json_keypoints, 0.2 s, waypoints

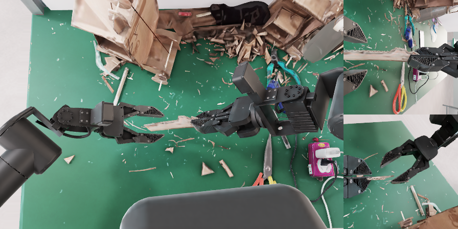R 277 -35 175, 0 74 -67, 83 -37 -41, 4. L 278 63 115, 0 -90 -44, -100 0 0, 49. Camera 155 32 870, 20 0 -98, -1 -100 0
{"right": {"points": [277.1, -124.0, 254.9, 267.6, -30.3, 179.7, 287.3, -39.2, 169.8]}, "left": {"points": [278.2, 170.0, 168.6, 243.4, 62.6, 115.2, 312.9, 62.4, 115.3]}}

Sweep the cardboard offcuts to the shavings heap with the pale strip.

{"right": {"points": [276.3, -123.9, 254.9, 267.1, -31.2, 178.6, 284.9, -37.1, 171.8]}, "left": {"points": [277.8, 169.2, 169.4, 243.2, 60.0, 119.6, 312.7, 59.9, 120.0]}}
